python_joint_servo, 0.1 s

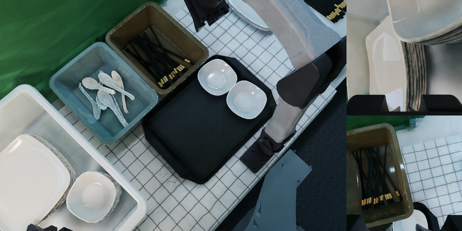R joints -8 107 115 -76 2 6, 380 -349 219, 37 -9 -93, -24 -97 -1, 39. L joints 22 67 26 -2 31 106, 320 374 85, 77 -24 -59, -60 1 -80, 12. Camera 149 3 778, 18 -19 -97, -70 -71 1
right.servo_j([-0.131, 1.870, 2.007, -1.323, 0.034, 0.102])
right.gripper.move(0.039)
left.servo_j([0.387, 1.175, 0.453, -0.038, 0.534, 1.857])
left.gripper.move(0.012)

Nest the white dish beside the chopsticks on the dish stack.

right.gripper.move(0.038)
left.servo_j([0.344, 1.041, 0.500, -0.179, 0.461, 1.808])
left.gripper.move(0.013)
